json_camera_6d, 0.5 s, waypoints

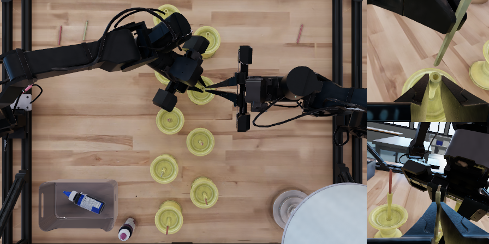R 61 -75 680, -99 -1 11, 0 -99 -16, 3. L 42 -86 737, 69 40 61, -48 87 -3, 9. Camera 852, 0 0 -100
{"right": {"position": [0.061, -0.075, 0.680], "rotation": [-0.112, 0.164, -0.980, -0.004, -0.986, -0.165], "gripper": 0.003}, "left": {"position": [0.042, -0.086, 0.737], "rotation": [0.542, 0.275, -0.794, -0.485, 0.874, -0.028], "gripper": 0.009}}

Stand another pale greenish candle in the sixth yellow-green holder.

{"right": {"position": [0.059, -0.077, 0.682], "rotation": [-0.113, 0.167, -0.979, -0.002, -0.986, -0.167], "gripper": 0.000}, "left": {"position": [0.042, -0.086, 0.737], "rotation": [0.537, 0.271, -0.799, -0.478, 0.878, -0.024], "gripper": 0.003}}
